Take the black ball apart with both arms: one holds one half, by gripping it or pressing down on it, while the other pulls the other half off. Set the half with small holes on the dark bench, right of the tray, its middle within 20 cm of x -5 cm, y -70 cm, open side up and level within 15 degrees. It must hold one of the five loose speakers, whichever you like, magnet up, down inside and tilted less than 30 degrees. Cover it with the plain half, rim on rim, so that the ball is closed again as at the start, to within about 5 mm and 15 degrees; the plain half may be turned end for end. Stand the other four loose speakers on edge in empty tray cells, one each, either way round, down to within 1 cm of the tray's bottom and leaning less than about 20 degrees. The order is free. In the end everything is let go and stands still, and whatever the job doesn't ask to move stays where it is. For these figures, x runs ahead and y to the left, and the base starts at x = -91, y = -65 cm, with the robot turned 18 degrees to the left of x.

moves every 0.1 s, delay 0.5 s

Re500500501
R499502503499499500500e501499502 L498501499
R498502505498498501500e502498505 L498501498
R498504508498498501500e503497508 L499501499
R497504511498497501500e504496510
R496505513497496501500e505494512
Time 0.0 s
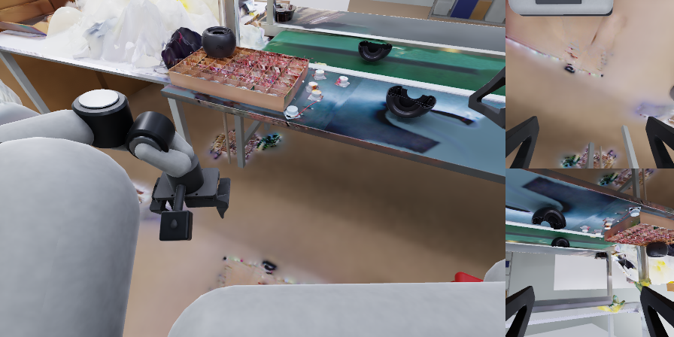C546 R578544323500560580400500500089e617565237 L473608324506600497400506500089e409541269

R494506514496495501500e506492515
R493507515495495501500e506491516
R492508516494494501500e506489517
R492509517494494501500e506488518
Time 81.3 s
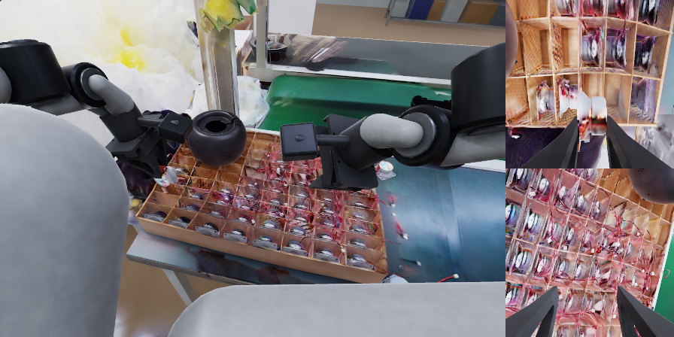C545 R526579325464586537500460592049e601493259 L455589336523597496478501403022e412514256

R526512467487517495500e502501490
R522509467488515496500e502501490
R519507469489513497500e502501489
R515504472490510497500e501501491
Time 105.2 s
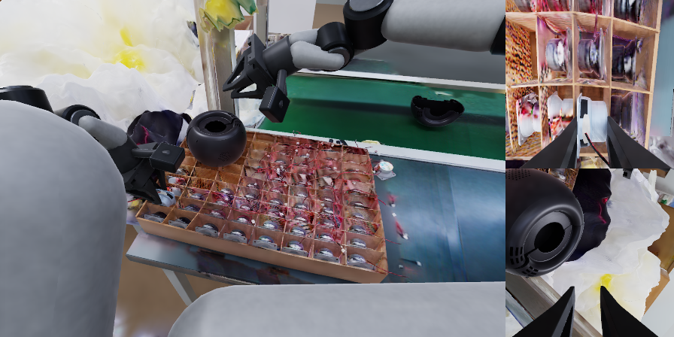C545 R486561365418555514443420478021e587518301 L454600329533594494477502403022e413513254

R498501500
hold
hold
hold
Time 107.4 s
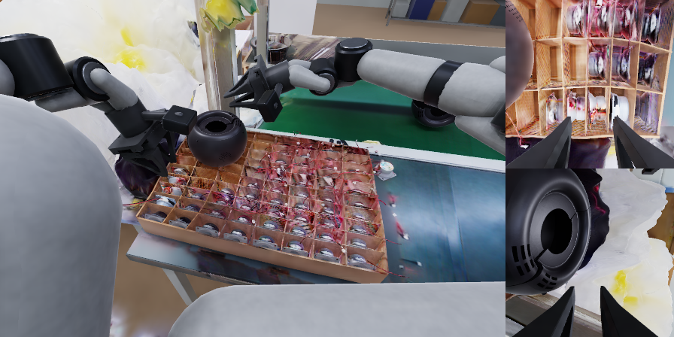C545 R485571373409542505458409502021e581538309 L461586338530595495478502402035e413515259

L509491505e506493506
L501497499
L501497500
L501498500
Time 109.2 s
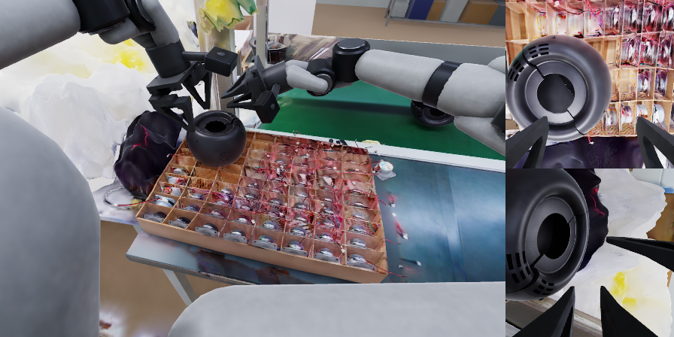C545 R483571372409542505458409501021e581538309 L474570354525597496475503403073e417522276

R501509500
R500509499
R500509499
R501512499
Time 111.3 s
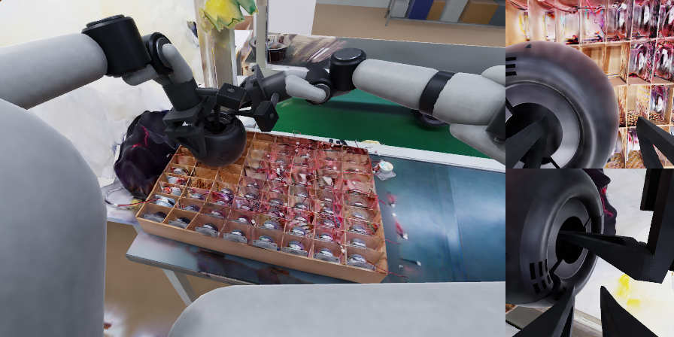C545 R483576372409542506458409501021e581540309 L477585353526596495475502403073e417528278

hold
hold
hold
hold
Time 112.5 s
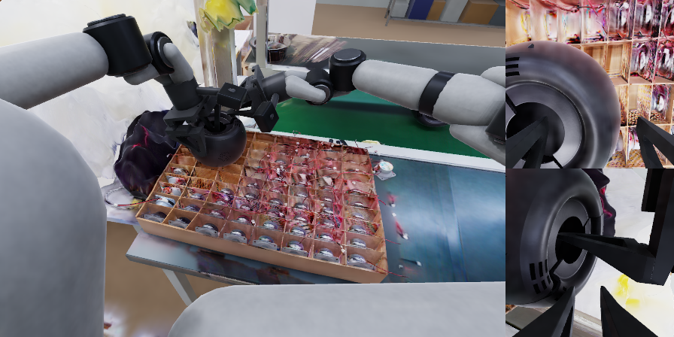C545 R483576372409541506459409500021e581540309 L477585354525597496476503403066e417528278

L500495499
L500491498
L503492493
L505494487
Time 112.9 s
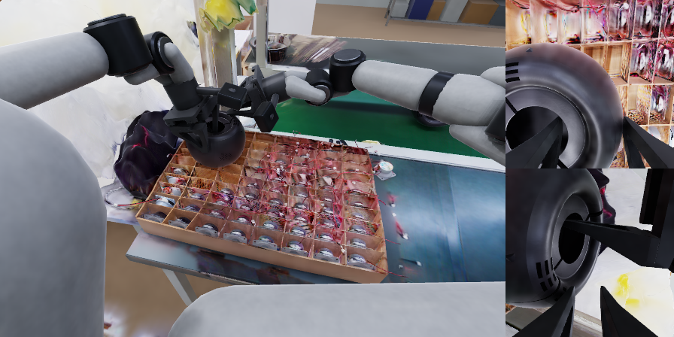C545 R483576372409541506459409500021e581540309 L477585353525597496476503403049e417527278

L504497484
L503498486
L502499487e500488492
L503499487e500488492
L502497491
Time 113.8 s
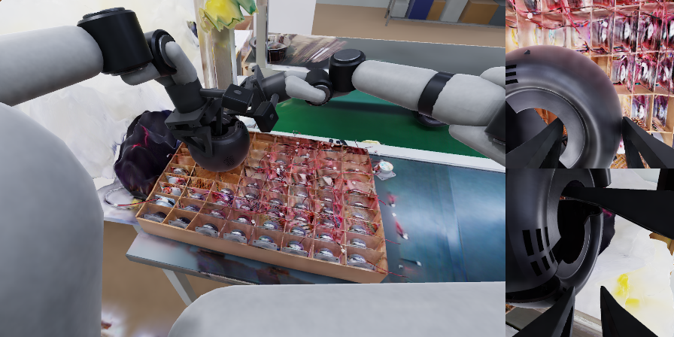C545 R483576372409541506459409500021e581540309 L480583347525597496475503403048e416523274

R500491499 L498502497
R499494498 L499503496
R498493498 L499503496
R498493498 L499503496
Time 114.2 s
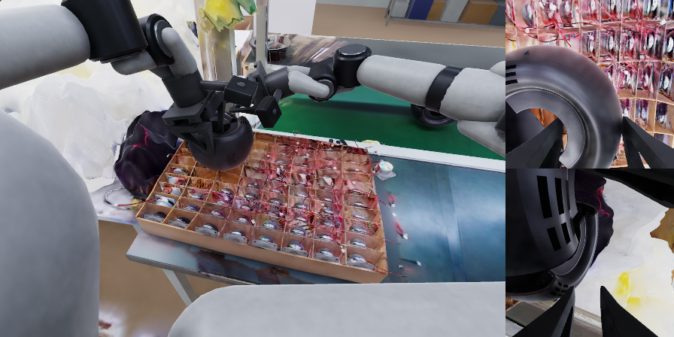C545 R485572372410542506458409502021e582538308 L482575343526597498475505403048e416518271

R499494499 L499502497
R499496499
R499497499
R500497500
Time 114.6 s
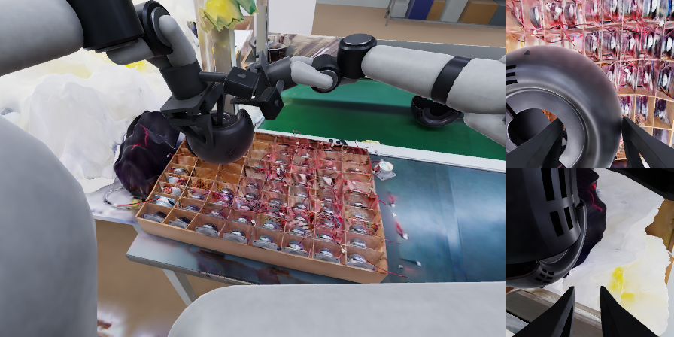C545 R486569373410542507458409501021e582536308 L482573343525597499475506403048e416517270

R500498501
hold
hold
hold
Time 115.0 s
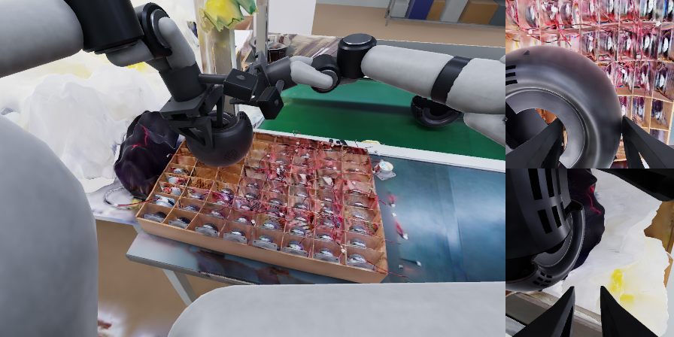C545 R485569372409542506458409501021e582536308 L482574342525597498475505403048e416517270

R507497495503497498500e504492497
R526490478511489491500e513473490
R552484460518480482500e524451478
R575478450518476477500e528438466
R587476449513479475500e526437456
R581479454507485478500e521449456
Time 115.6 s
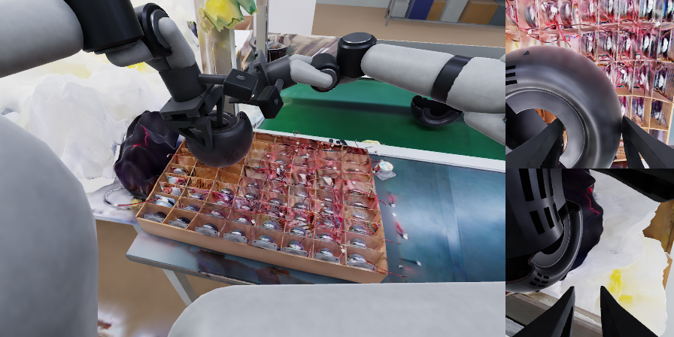C545 R485568372409542505458409500021e583534307 L482574342525597498475504403048e416517270

R554484470504492486500e513468468
R522492488501497494500e505487486
R504499496
R499502498
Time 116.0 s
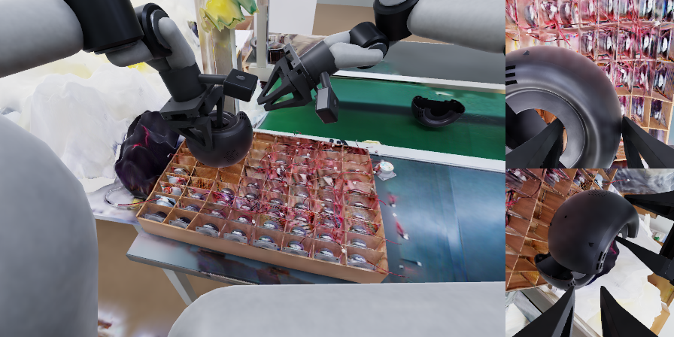C545 R503564356421561493443423471021e590520300 L482574342525597498475504403048e416517270

hold
hold
hold
hold
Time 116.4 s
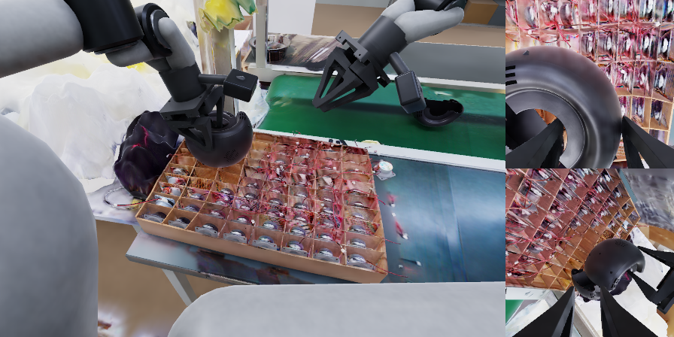C545 R527558343438578488433440457021e596505287 L482574342525597498475504403048e416517270

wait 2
L502500500502503499490
L504500500504506499490
L509499499508511497490
L513497501512514496490
L511498501513515497490
L510498502513515497490e500492491
L511498501513516497490e501491492
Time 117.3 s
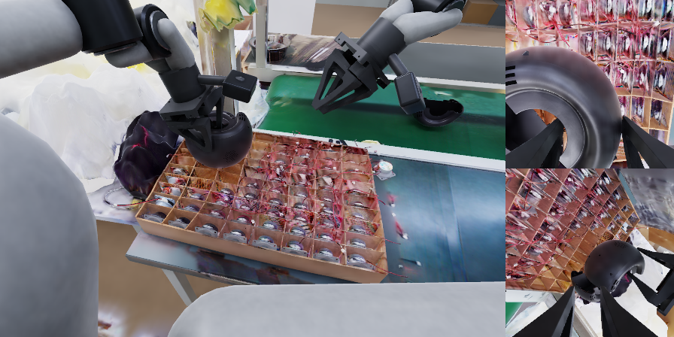C545 R526558343438578487433440457021e596505287 L482574341526597497474504404048e416517270

L510495503514515497490
L509492506515514496490
L510496503513515496490
L512498500512516497490
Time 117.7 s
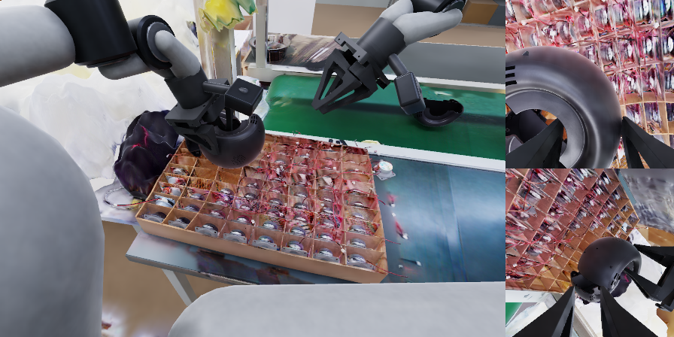C545 R526558343438578487433439457021e596505287 L486574340530595503459516410048e415517267

L512498499512516496490
L513497500513516496490e502497499
L512498500512515496490e503497501
L511495503513515497490
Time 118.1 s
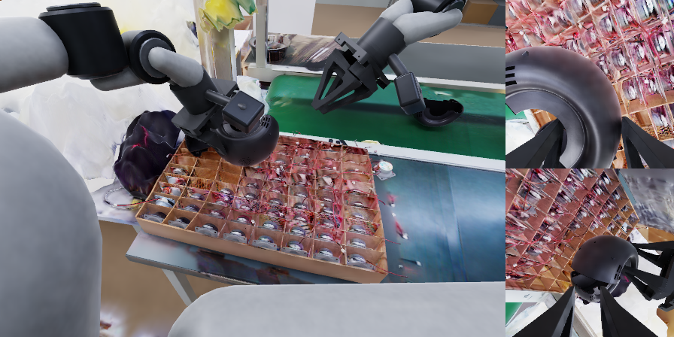C545 R526558343438578487433439457021e596505287 L491574340537592513440535428048e415515264

L513492502513515496490
L509496500508510497490
L507499501507509498490
L509498501509511497490
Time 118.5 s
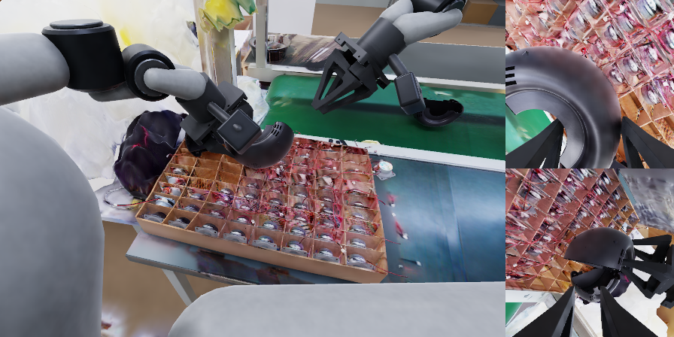C545 R526558343438578487433439457021e596505287 L496575339545587517429547448048e415515264

L510497500508510497490
L508498500507509498490
L508497500507510497490
L508498500506510497490e503498505
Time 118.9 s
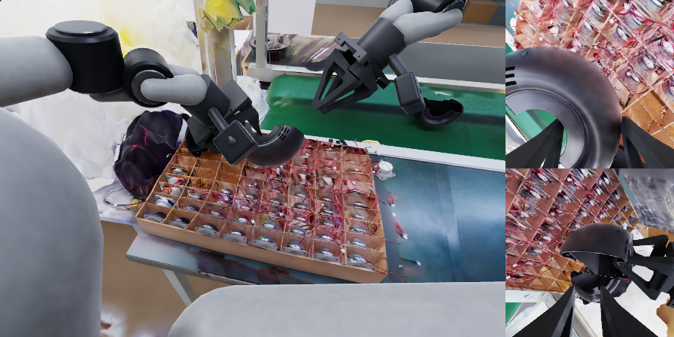C545 R526558343438578487433439457021e596505287 L499573339551583521423556468048e415516265

L506499500506508498490e504497504
L507495500508509499490
L507491501508510498490
L508494499507510497490
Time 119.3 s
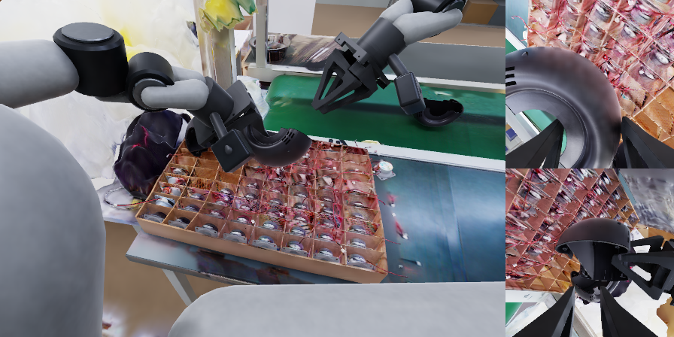C545 R526558343438578487433439457021e596505287 L502573339556580523422560481048e415517266

L505496500506508498490
L503495499507511497490
L503491500510515496490
L501493500509512497490
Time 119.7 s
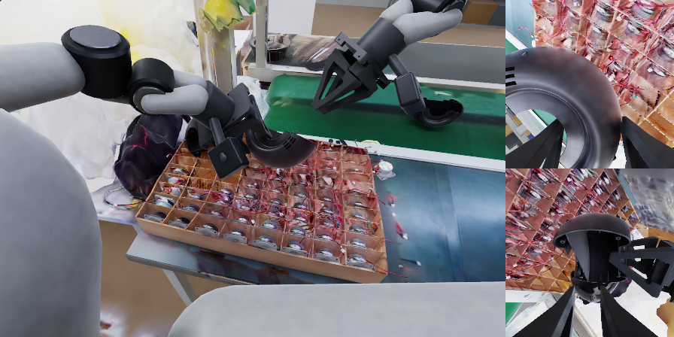C545 R526558343438578487433439457021e596505287 L504573339561576522422563497048e416518268

L501495499506509498490
L501497498503506499490
L501498499502503499490
hold
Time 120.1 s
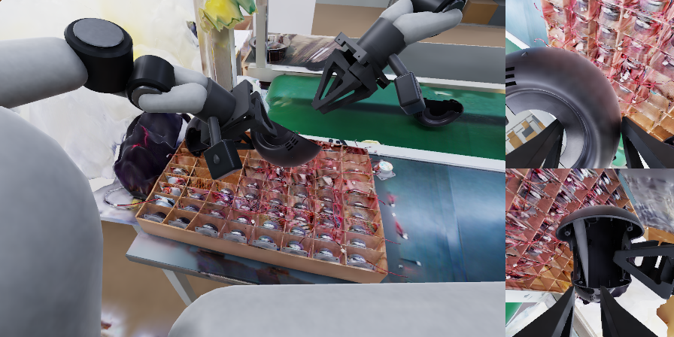C545 R526558343438578487433439457021e596505287 L505570339567572521425565514048e416519269

hold
hold
L501498500
hold
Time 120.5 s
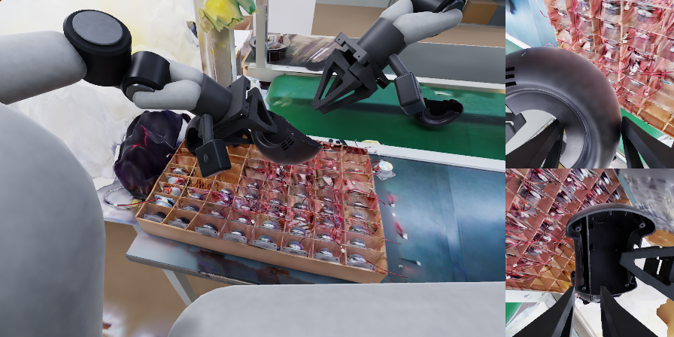C545 R526558343438578487433439457021e596505287 L506568339570569519429565526048e415520270

hold
hold
hold
R490511499501499499500e497504505
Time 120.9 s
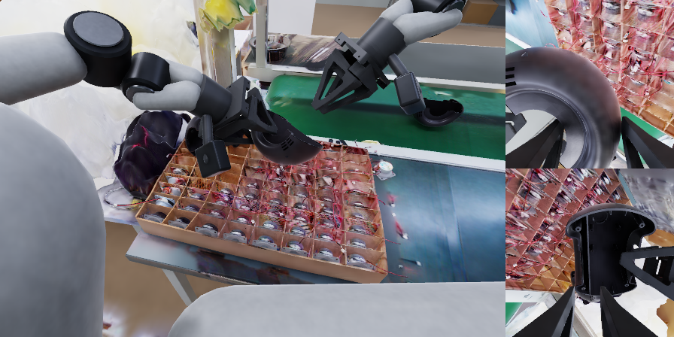C545 R526558343438578487433439457021e596505287 L506568339570568519429565527048e415520270

R471533496501496498500e490511516
R465540493500494497500e487514520
R479524493499496498500e492509513
R495505500
R501498504
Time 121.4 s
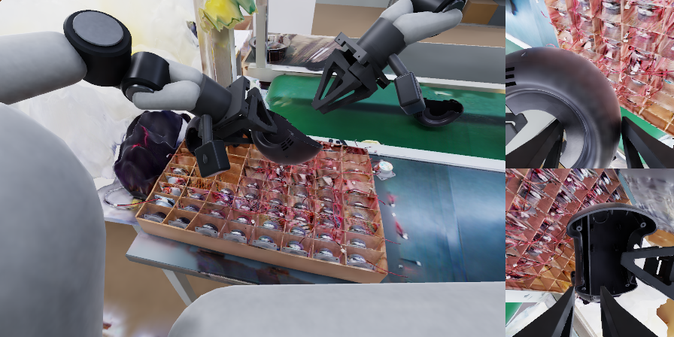C545 R526559343438578487433439457021e596506288 L506568339571568519429565527048e415520270

R501497504
R502498504
R501498503
R500498502
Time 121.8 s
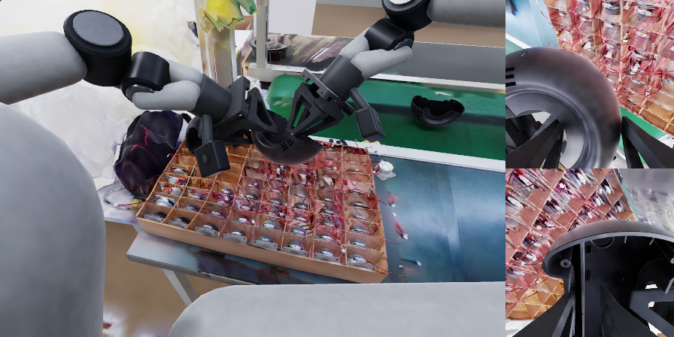C545 R516570339441578481435440454021e593509293 L506568339571568519429565527048e415520270

R500498501
hold
hold
hold
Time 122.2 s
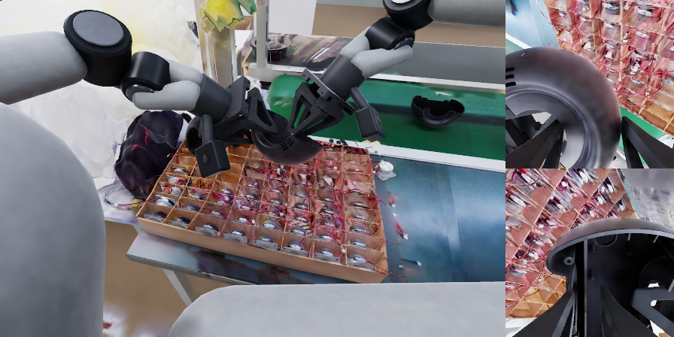C545 R516570340441579482434441454021e593509293 L506568339571568519429565527048e415520270

R499500500500500501479
R500500500500500500479
R500500499500499500492
R499500498
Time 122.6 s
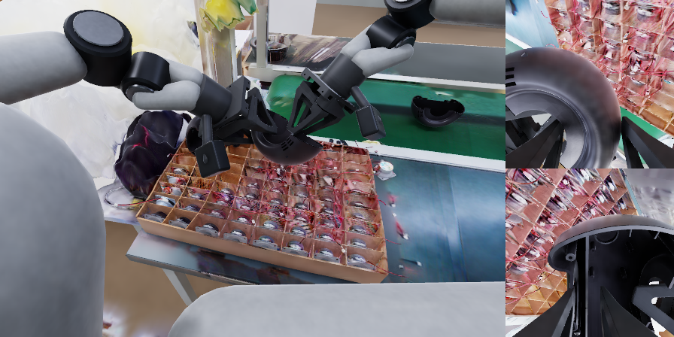C545 R517570340441579483434441454021e593509293 L506568339571568519429565527047e415520270

hold
hold
hold
hold
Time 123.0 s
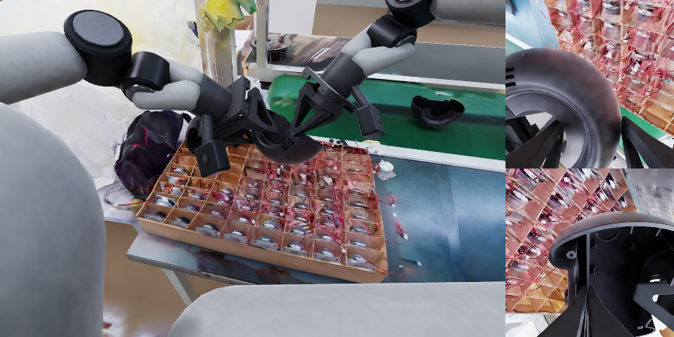C545 R517570341441579484433441454002e593509293 L506568339571568519429565528047e415520270

hold
hold
L500501500500499500527
L500500500500499500527
L500500501500500500523
L500500500500500500506
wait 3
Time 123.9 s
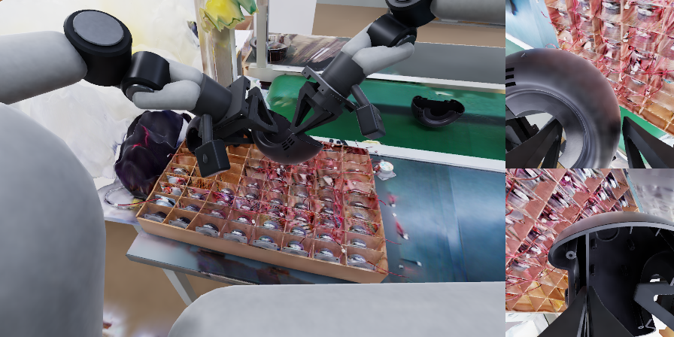C545 R517570341441579484433442453002e593509293 L506568339571568519429565528059e415520270

L488486497
L475471494
L472459494
L478455496
L488473499
L495491501
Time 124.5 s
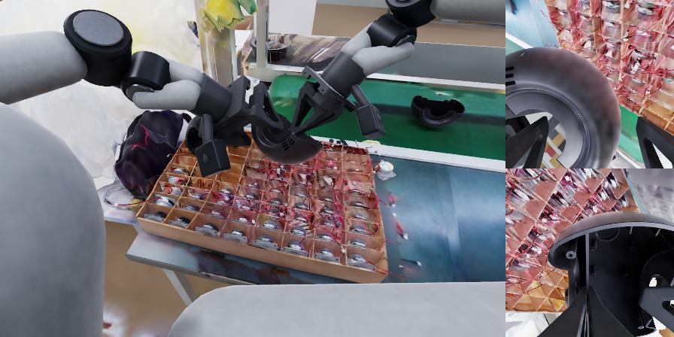C545 R517570341441580484433442453002e593509293 L506568339571568519429565528073e415520270

hold
L499501499
hold
hold
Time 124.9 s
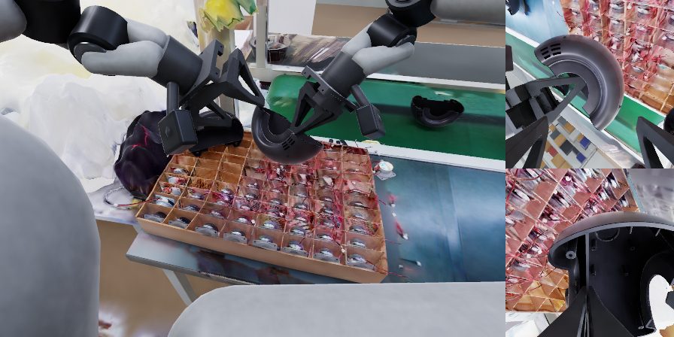C545 R517570341441580484433442453002e593509293 L497553336571568519430566528073e415512262

hold
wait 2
R508503500501501498499e502498496
R531512501504503492499e508491486
R563522500507506484499e515483471
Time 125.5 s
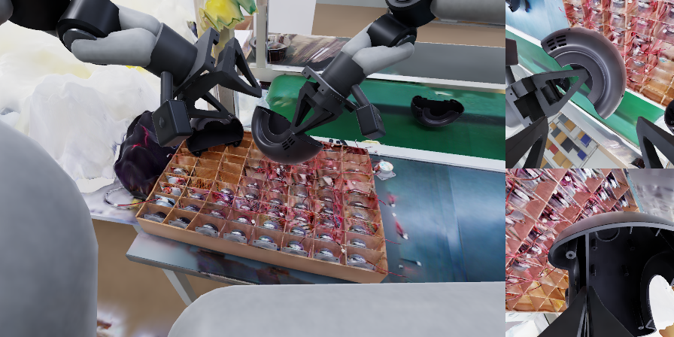C545 R517570341441579484433442453002e593509293 L497551336571568520430565528073e415511261

R592522499511510479499e521477456
R610518490513511477499e524475441
R618514477513512477499e523478429
R614511462512511479499e520485422
R599510452511510483499e516494418
R578512447509509489499e510503420
